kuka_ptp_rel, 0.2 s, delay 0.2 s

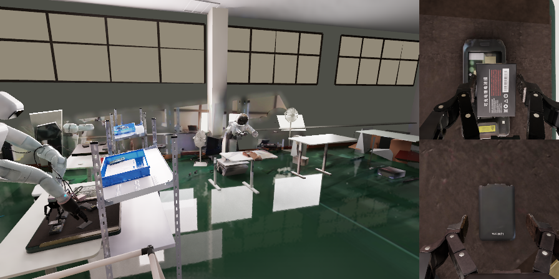R joints 85 -69 -99 48 -80 -33 57, 500 -85 72, 26 35 -90, 79 -61 -1, 74. L joints -76 74 78 -67 103 56 -50, 325 -65 86, -3 -49 -87, -99 -9 8, 52. Camera 898 -1632 938, 32 92 -21, 95 -33 0

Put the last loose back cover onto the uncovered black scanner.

R: PTP_REL {A1 -2.21, A2 -2.39, A3 2.96, A4 -6.32, A5 2.82, A6 -0.77, A7 -6.71}
L: PTP_REL {A1 0.18, A2 2.42, A3 -0.48, A4 5.30, A5 -1.71, A6 -0.60, A7 4.39}
L: GRIP(38.0)
